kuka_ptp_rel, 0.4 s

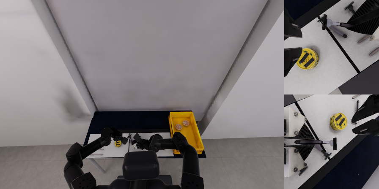R joints -69 -17 117 -77 -81 12 -16, 501 100 89, 41 51 -76, 83 -55 8, 13. L joints -57 46 -83 -84 -26 7 -56, 519 232 146, 23 -8 -97, -79 56 -24, 22. Camera -55 -47 1398, 69 4 -73, 2 -100 -4

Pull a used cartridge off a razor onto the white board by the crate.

R: GRIP(0.0)
L: PTP_REL {A1 1.86, A2 -6.45, A3 1.79, A4 2.51, A5 -5.95, A6 -0.91, A7 1.18}
L: GRIP(22.6)
